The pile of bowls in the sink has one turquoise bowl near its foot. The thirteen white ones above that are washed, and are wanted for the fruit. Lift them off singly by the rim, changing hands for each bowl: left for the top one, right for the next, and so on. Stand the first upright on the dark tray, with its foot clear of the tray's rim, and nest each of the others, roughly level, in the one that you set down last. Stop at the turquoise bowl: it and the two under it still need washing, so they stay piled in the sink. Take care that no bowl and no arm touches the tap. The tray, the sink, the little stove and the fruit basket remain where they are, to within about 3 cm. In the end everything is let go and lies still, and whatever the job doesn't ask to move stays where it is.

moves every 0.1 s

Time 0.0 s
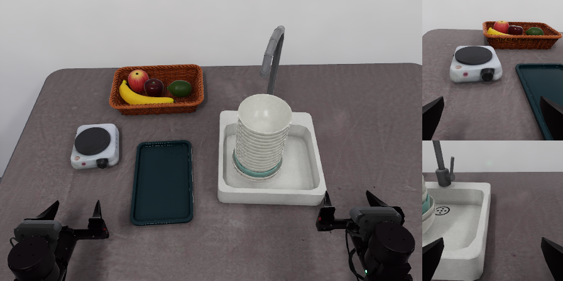C551 R577662342498522597600500501092 L427662336502521598600496499092

L519491508499500500490
L537481515497501499490
L548467523497499497484
L552461527496497495489
L559462528492498494484
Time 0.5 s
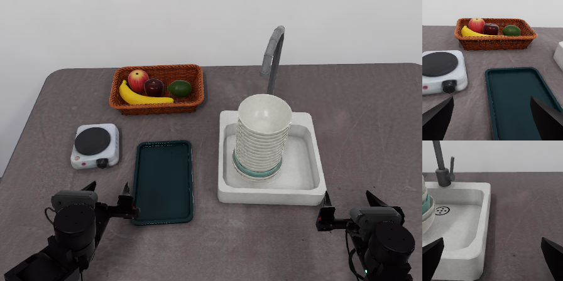C551 R577662342498522597600500501092 L449652345508531595600494494071

L560464528488499493489
L560469526485501493484
L561473525483502494489
L562475524482503495484
L563475524482503495489
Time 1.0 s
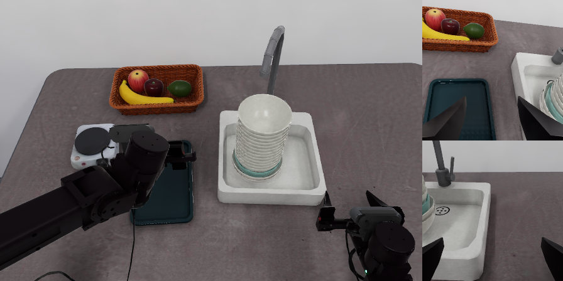C551 R577662342498522597600500501092 L479635360515550585598481493046

L562475523482504495483
L562476522482504495488
L561478522484503496494
L560480521486503498500
L546488516489502500500
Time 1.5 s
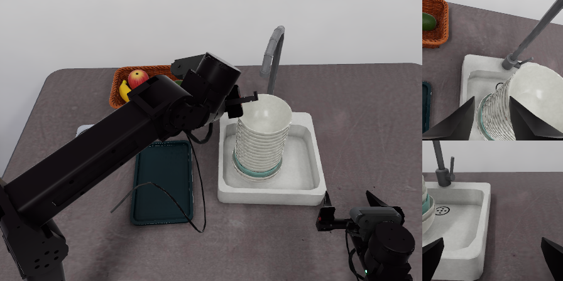C551 R577662342498522597600500501092 L509619373526564572595469493032

L532495511492501501500
L514502505495500502500
L504507501496500503500
L500508500498500503500
L500507501
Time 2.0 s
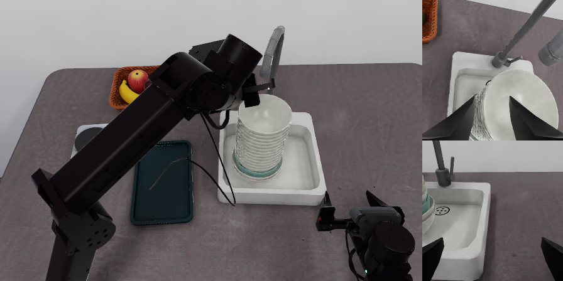C551 R577662342498522597600500501092 L515618375526568568595469494032

L501507501
L501504502
L501504502
L500503501
L500502501
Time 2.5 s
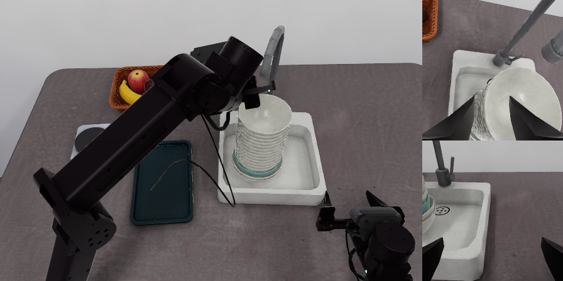C551 R577662342498522597600500501092 L515619375526569568595470494032

hold
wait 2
L502504502
L503507505
L504516505
L503523505
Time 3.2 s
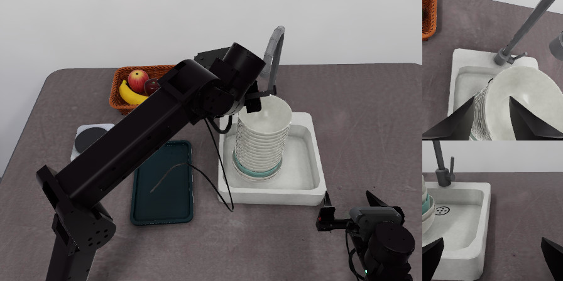C551 R577662342498522597600500501092 L516624376524570567596472494032

L502522504500500499488
L501514503501500498488
R497496503500500500494 L501506501501500497486
R495492506499500501494 L501501500501500498492
R492484510499501502490 L500498500501500498490
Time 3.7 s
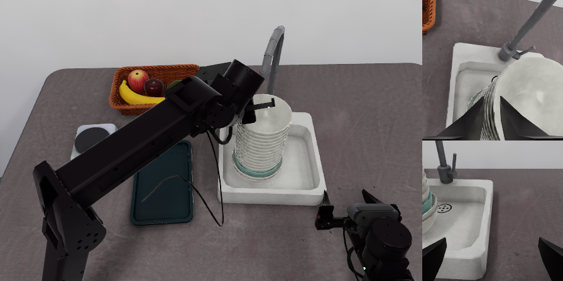C551 R576662343498526597600500502085 L517631377524570568596472495013

R491479513499501503493 L500497500500500498494
R490477515498502504490 L500497500500500499489
R489477516496502505494 L499497500500500499492
R487476517494502506491 L499492499
R486477517493502507493 L499487499
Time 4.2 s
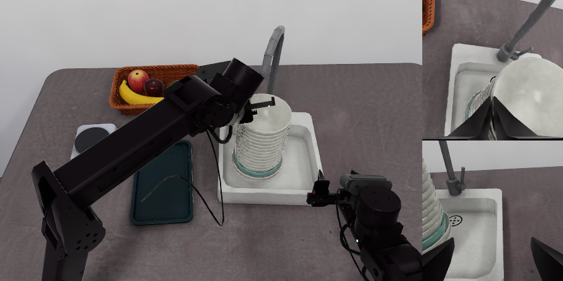C551 R569651350496533594600506502071 L517630377525569568596471494002

R486479517491502507490 L495473495
R486480517490502507493 L492464491500498499498
R485479518490502507490 L472464478500495499498
R484479517490502507493 L454472467500492500498
R485480517490502507491 L440487468500490500498
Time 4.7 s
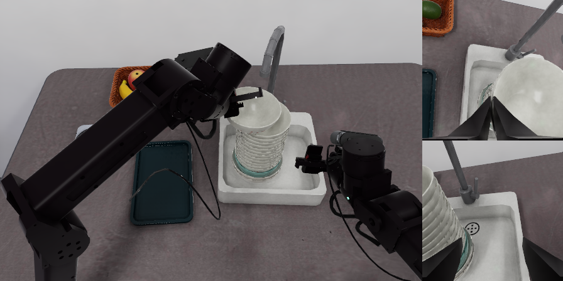C551 R561640359494546588599516498055 L505617367521570568596472500002

R485480517489503507494 L435497475502488498498
R484481516489502507490 L437519486502487498498
R484482515489502507493 L441532492502486498498
R485483514489501507490 L447543498502486497498
R485484514489501506494 L451547500503487497498
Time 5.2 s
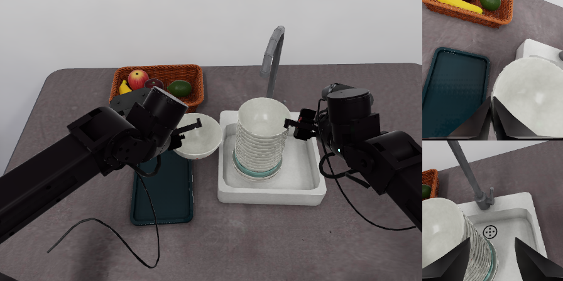C551 R554629368491559581597525493040 L475633359506571570595474519002

R485485513490501506490 L455549503504487497498
R486486512491501505493 L458550505504487497498
R488489510492501504500 L462548507504489497498
R489490509494501503500 L465545508505490497498
R492495506495500502500 L476532507505494496498
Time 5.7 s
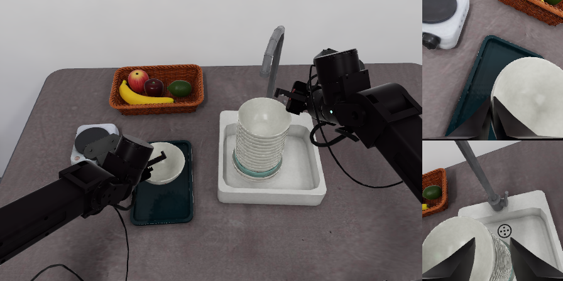C551 R548621374488566574595530489032 L455661358493571570590474536002

R494497504496500501500 L485521507504497496498
R497500502 L496505506504499497498
R499502501 L501497505503500498498
R499503500 L503494503503500498498
R499502500 L502495502
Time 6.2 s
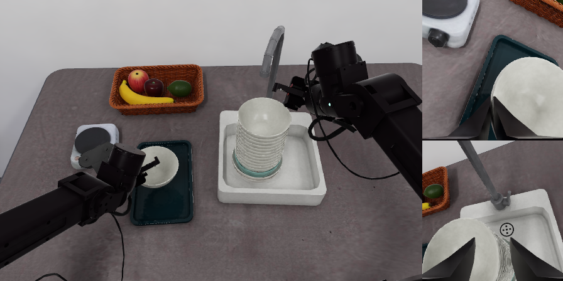C551 R547620374487568573595530488032 L452665359493570571589472537002

R499502500 L502495502
R499502500 L502494502
L501496502
L501497502
L501498501
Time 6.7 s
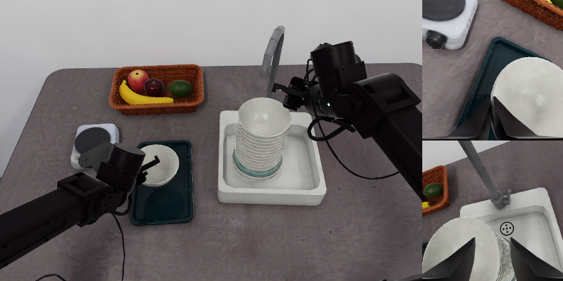C551 R547621374487568572595530488032 L452664360493569572588470536002

hold
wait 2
R497513500 L502512500501500499498
R494526499 L503524500502500497498
R494530500501500500488 L503532500502500497498
R496524501503501501488 L503530501502500497498
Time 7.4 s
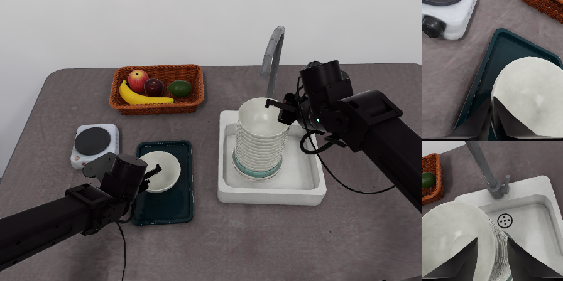C551 R545631373488570570595529488024 L453673359494568574588468536002

R499512503503501501487 L503521501
R500505503503500501493 L502515501
R500499502503500501491 L502509501
R501498501502500501494 L501507500
R501497501501500501488 L501504499499501500530
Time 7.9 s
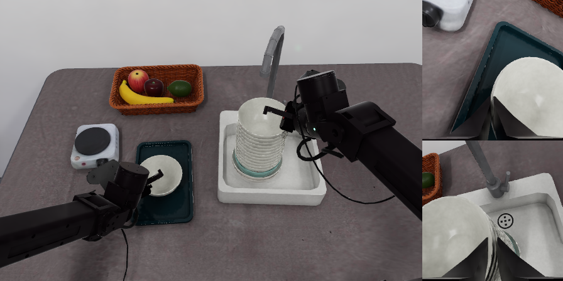C551 R545635374488569572595530488006 L453678360495566575587466535006

R501497501501500500492 L501504499499501500530
R500492500 L500496498499501500522
R499486500 L500488497498501501505
R488465498501499500500 L488479494497501502500
R476448497501497500497 L477475491496501502500
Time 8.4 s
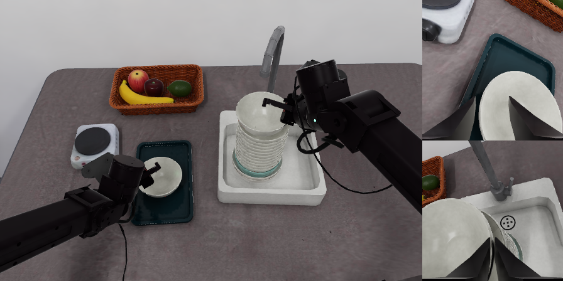C551 R542626373487568572595530489004 L452669360496564577586463535031

R454458491501494501497 L465473489495501503500
R440481486500493500497 L461472488495502504500
R430511483498490500497 L459473487494502505500
R431525485499489500497 L460474486494503504500
R435535490501489501497 L466479487494503503500
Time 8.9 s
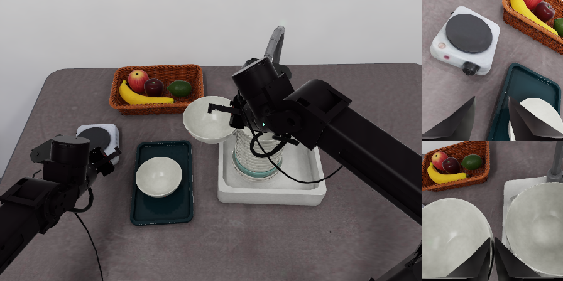C551 R512625365475570567596529506004 L433651357493565575586466537031

R436540493502489502497 L472484489494503503500
R440545499502488502497 L486495492495503502500
R442548503502488503497 L496503494496503501500
R449552512503488503497 L502507495497503500500
R454554518503489503497 L501506497497502500500
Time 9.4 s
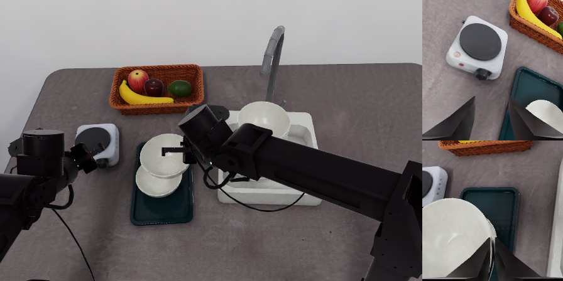C551 R487651364463570561593528524004 L427647355494567574588468536031

R468543521503492503497 L501506497497501501500
R478531520502495503497 L501505497
R489512515502498503497 L500503498
R494501509502499502497 L500502499
R496495504502499502497
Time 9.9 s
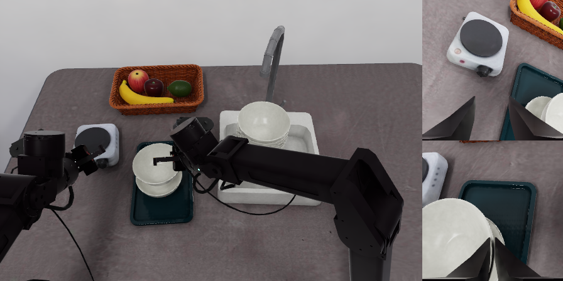C551 R481664369459570559591529529004 L428648354494568573588469536031

R497495503
R497497503
R498497503
R498498502
R499499501
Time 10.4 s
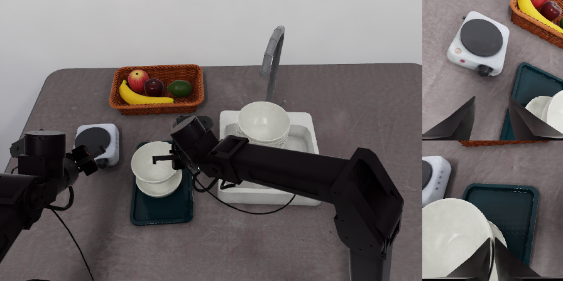C551 R480663369458569559591530530004 L428649354494569572588470536031

hold
hold
hold
R499512501
R499524502499500501497
R500532501
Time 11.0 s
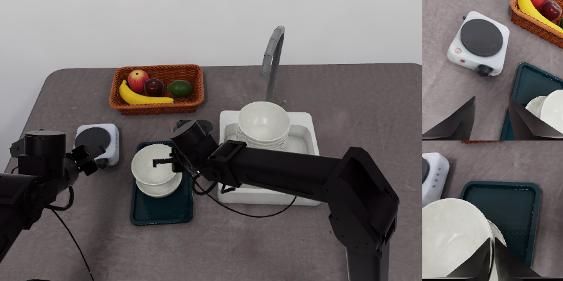C551 R480668370457569559590531530004 L428649354494569572588470536031

R500531501
R499520501
R499513501
R500507501
R500505501
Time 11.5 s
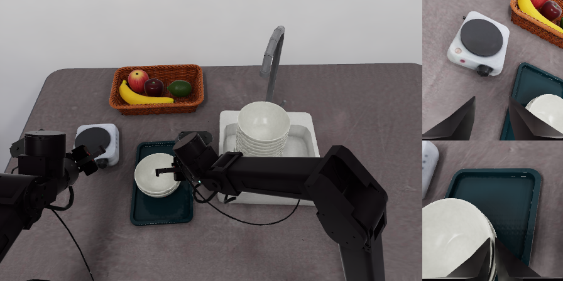C551 R479676370457569559590531530004 L428649354494569572588470536031

R500503500499500500529
R501502500499500500529
R502494499499501499521 L512497503500501499500
R503487498 L524494505
R517475484 L538489509501503500500
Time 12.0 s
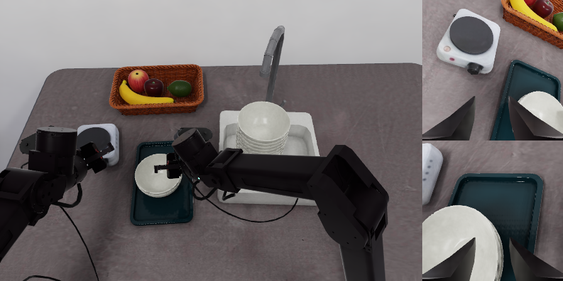C551 R480672370456568559590532530032 L434647356496569573589470534031

R530466471499502498500 L545487510500504500500
R545463463499505498500 L552485512500506500500
R553465462499508498500 L556485513500507500500
R564470466499511497500 L561483514500508500500
R569473471499512497500 L563483514500509500500
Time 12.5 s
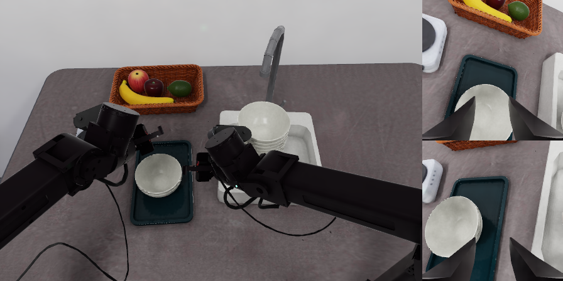C551 R501653356461567563592533522032 L462639363506568573593470521031

R575476478498513497500 L564483514500509500500
R577478483498514497500 L564484514499509500500
R578479489498514497500 L563485514499510500500
R578480494498513497500 L562486513499510501500
R576481505498512497500 L559487512499510501500
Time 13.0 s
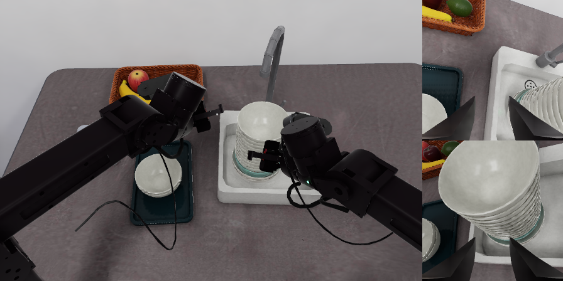C551 R537639353476566571594533501032 L493630372518568571595469506031

R572482514498510497500 L557489511499510502500
R566482523498508498500 L550491510499509502500
R561482528498506498500 L544494508498508502500
R545488525498502498500 L531498505498505502500
R531493519497500498500 L522501503498504502500
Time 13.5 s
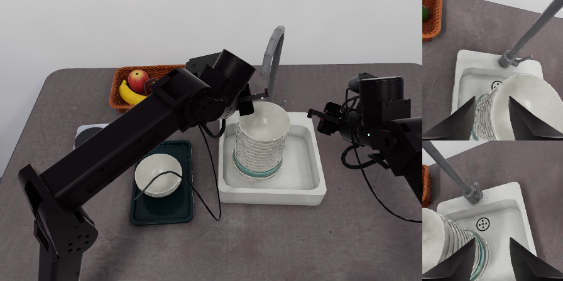C551 R565629368488566574594532487032 L514625377525568569595469496031

R513499508497499499500 L511504501498502502500
R504502500 L504505500
R500504496 L501505499
R500503496 L501504500
R500503496 L502505500
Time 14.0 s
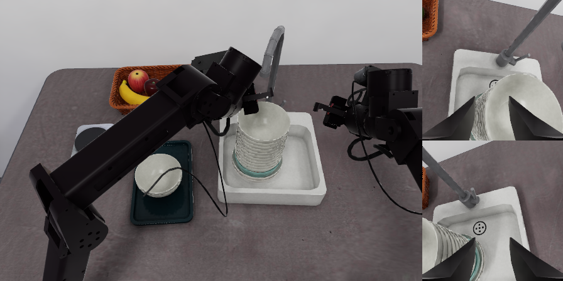C551 R567628370488567573594531487032 L515625377525569568595470495031

R500503496 L502504500
R500503497 L501502500
R500502498
hold
hold
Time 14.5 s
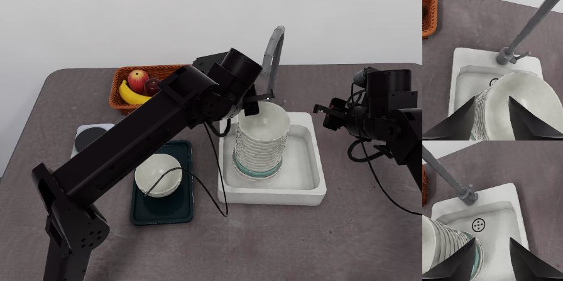C551 R567629369488568572594530487032 L516626377525569568595471495031

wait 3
L501511500
L503522499
L504524500501500499488
L504518501502500498488
L503507501502500497487
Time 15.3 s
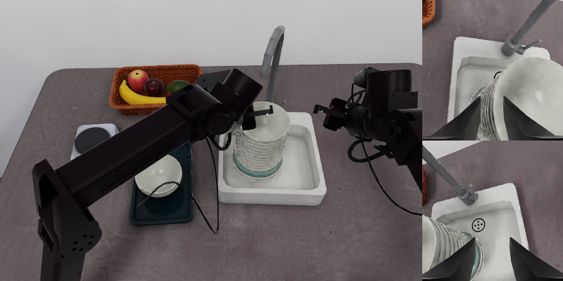C551 R567629369488568572594530487032 L517637377524571567596472495019

L501502501502500498493
L500498501501500498491
L500497501501500499494
L500497501501499499488
L499496501501499499492
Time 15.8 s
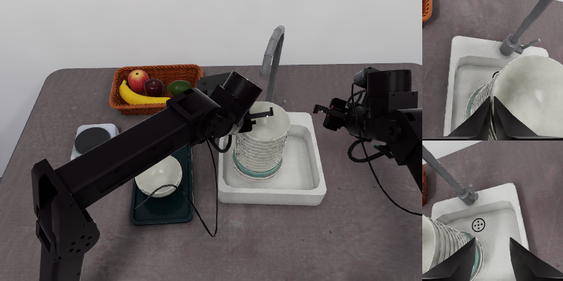C551 R567629369488568572594530487032 L517637377526570567595471494003

L499491501
L499484501
L493469499501498499500
L487458497501497499498
L467461493501493499498
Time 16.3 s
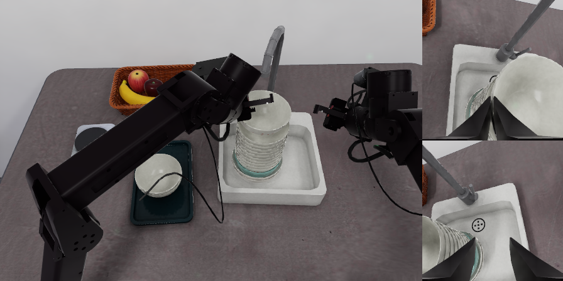C551 R567629369488568572594530487032 L514626375526569567595470495002

L450471490501489500498
L434491488500486501498
L428503487501485499498
R490500502 L431522488502484498498
R480500505 L437532491503484498498
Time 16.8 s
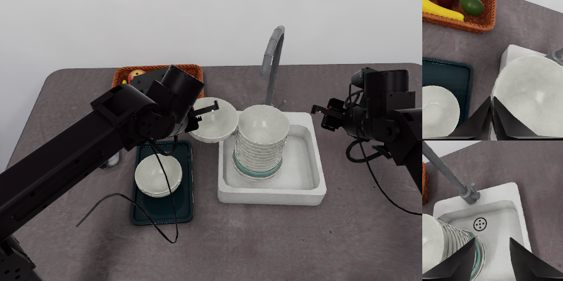C551 R565629369487568572595530488032 L484629367510572569595473514002

R471499508 L443540492504484498498
R468499511 L445544493504484497498
R467498511 L449545494505486497498
R468499511 L451545495505488497498
R476499509 L463534498505491497498
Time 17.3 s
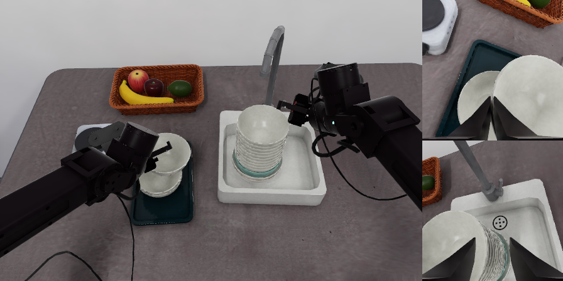C551 R549629372486568572595530489032 L458655360495572570590474534002

R483499507 L473523500505494497498
R493499505 L489507503505497497498
R498499503 L497498503504499498498
R500500502 L502493504503500498498
R500500502 L501494503
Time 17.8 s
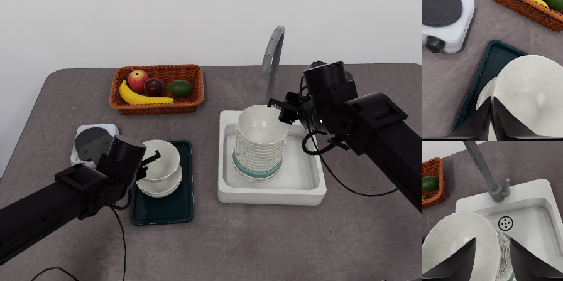C551 R546629373487568572595530488032 L453660360493570571589472536002

R500500502 L501495502
L500495502
L500495502
L500496502
L500498501
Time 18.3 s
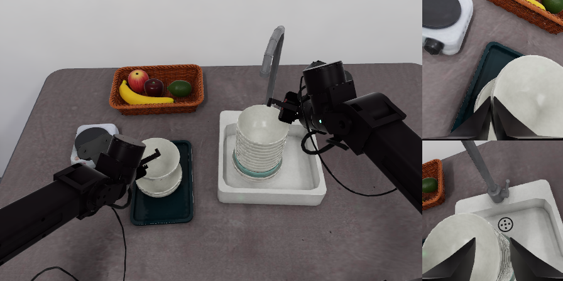C551 R546629373488568572595530488032 L453659360494569572589471536002

hold
hold
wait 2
R498510500 L500513500500500498498
R496521500 L500525500500500497498
R497525500500500500488 L501532499499500497498
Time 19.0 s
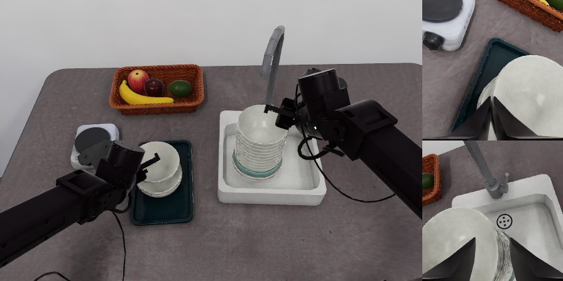C551 R545635373488569571595529487029 L453665360495569572588469536002

R498520501501500501488 L502531501
R499510501502500501487 L502522502
R500504500502500501493 L502515501
R500500500501500501491 L502508501
R500499500501500501494 L501506500
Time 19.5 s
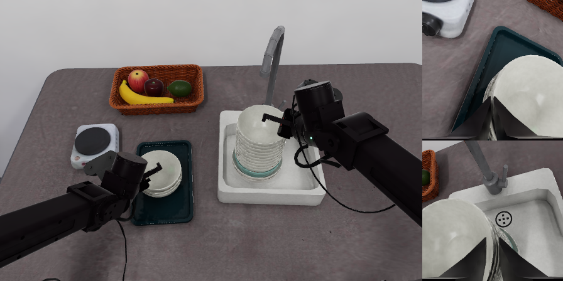C551 R545640374488568572595530488010 L453673360496569572588468536002

R500499500500500500489 L501504500500500499530
R500499500500500500492 L501503499500500499530
R500493499 L500495498499500500522
R500487499 L499488497498500501505
R493471499500498501500 L488479495
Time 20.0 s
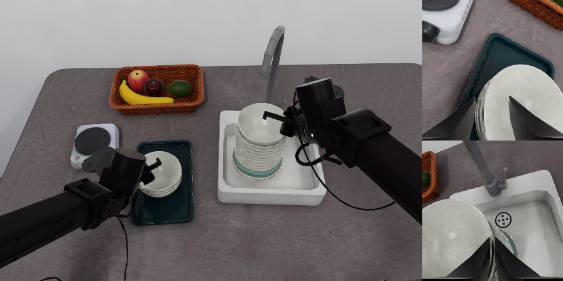C551 R545637373488568572595530487004 L453668361496567574586465536032

R487459499501497501497 L477477492497501502500
R469463496500493501497 L466475489497501503500
R456474494499491500497 L463475488497502504500
R439495491498489499497 L460476487496502504500
R432508491499488499497 L461477488496503504500
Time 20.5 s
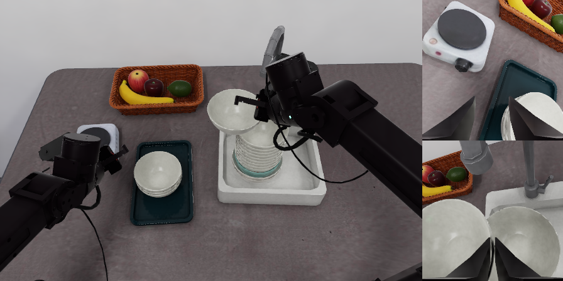C551 R525625371478568570595530501004 L436652358494566575586466538032

R429521492500488500497 L467482488496503503500
R430525495501488501497 L472486489496503503500
R432530499502488502497 L486496492496503502500
R434535501501488502497 L497502495497503501500
R441541504501489502497 L502505497497503500500
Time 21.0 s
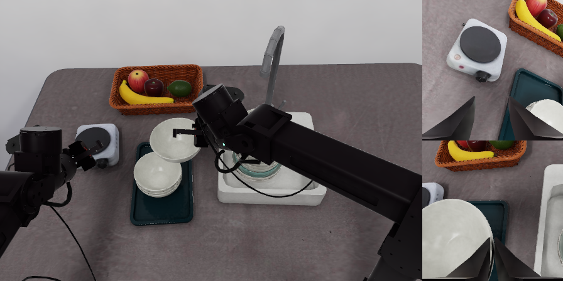C551 R493642367465570563594529520004 L427646355493567574587468537032

R445544506501489502497 L501505497497502500500
R462537509502492502497 L501505497
R476530511502494502497 L502504498
R489513508502497502497 L501503499
R495502505 L501502499
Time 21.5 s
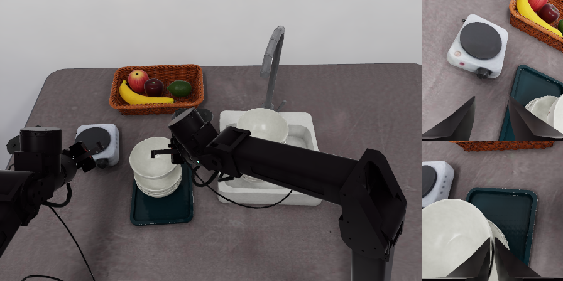C551 R480657369459569559591529529004 L427647355494569573588469536032

R498497503
R498497503
R499498502
R499498502
R499498502
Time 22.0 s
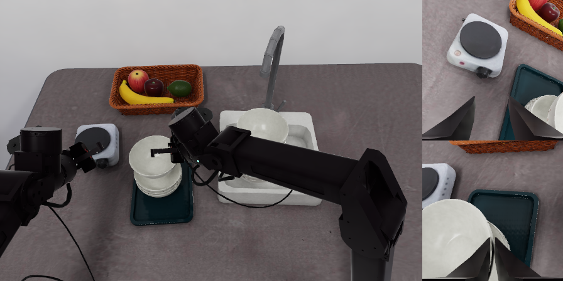C551 R480657370458569559591530530004 L427647355494569572588469536032

hold
hold
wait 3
R500512500
R500524501498500500497
R500531501
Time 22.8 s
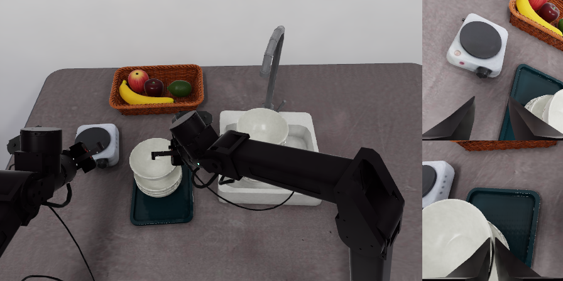C551 R480662370457569559590531530004 L427647355495569572588469536032

R500531500
R499522500
R499514500
R499507500
R499505500
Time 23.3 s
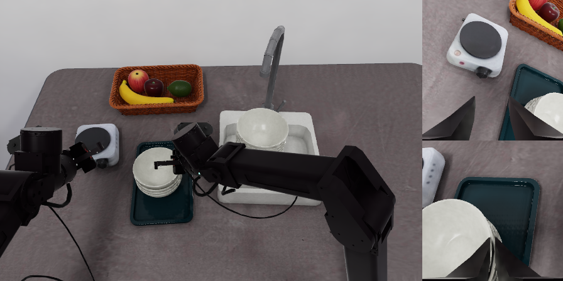C551 R480670370457569558590531530004 L427647355495569572588469536032

R500504500499500500529
R500503500499500500529
R501495499499500499521 L512497503
R503489498 L525495505500501500500
R517481483499502498500 L537491509501502500500
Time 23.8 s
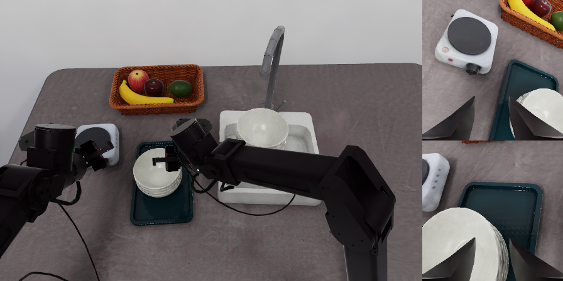C551 R480666370456568559590532530032 L435646356497569572589469533032

R530475469499503498500 L542490511501503500500
R545472461499505498500 L550488513501504500500
R554474460499507498500 L555488513501505500500
R565477465499510497500 L559487514501507500500
R569478469499512497500 L561487515500508500500
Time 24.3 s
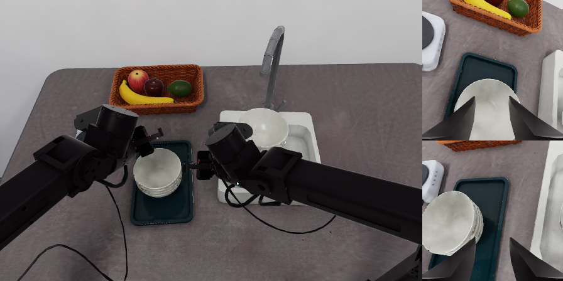C551 R502650355461567563592532522032 L462641363507569572593469520032

R574480478499514497500 L563487515500508501500
R577481484498514497500 L563488515500508501500
R579484495498514497500 L562489514500508501500
R578486501498513497500 L561489514500508500500
R574490511498511497500 L557490514500508501500
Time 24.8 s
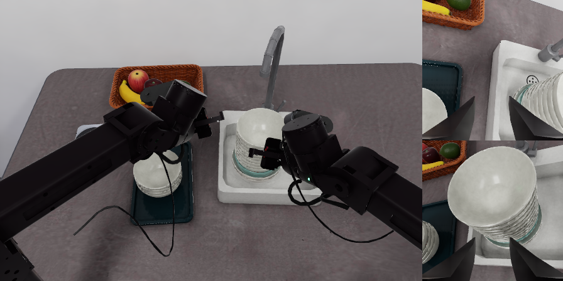C551 R537639355477566571595533500032 L494635371519569570595469505032

R571491517498509498500 L554491513500508501500
R565493523498507498500 L548494511500507501500
R559494525498506498500 L544496509500506501500
R543498520498503498500 L531498507499504501500
R530501514 L521500505499503502500
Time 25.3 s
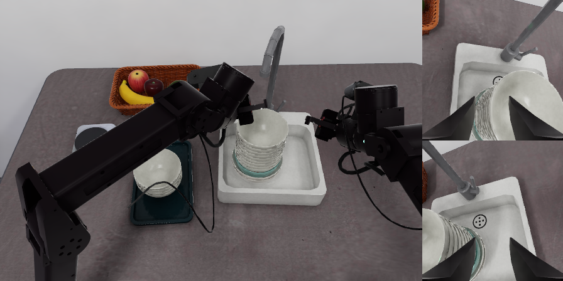C551 R565634368488567574594531487032 L514631376526568568595469495032

R513502506 L509502503
R504502500 L503503501
R499502497 L500503501
R499502497 L500503501
R499504497 L500503501
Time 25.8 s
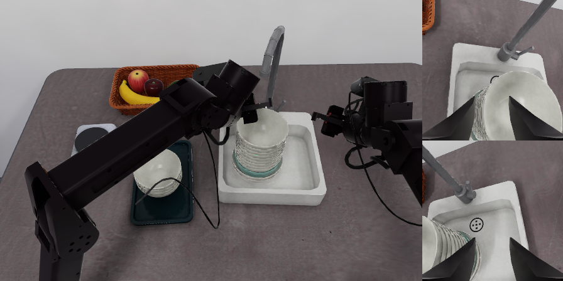C551 R567634369487567573594531488032 L516631377526569568595470494032

R500504497 L499503501
R499503497 L499502501
R500502498
hold
hold
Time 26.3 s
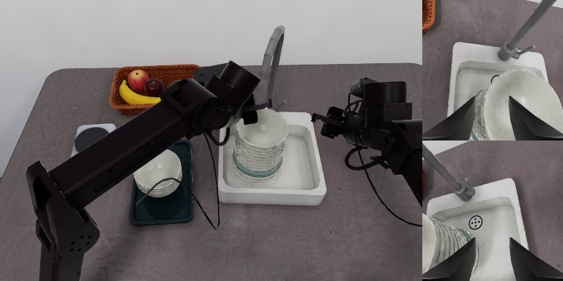C551 R567635369487568572594530488032 L516631377526569567595470494032

hold
L501511501
L502521501
L503523501500500499488
L503517501501500498488
L503507501502500497487
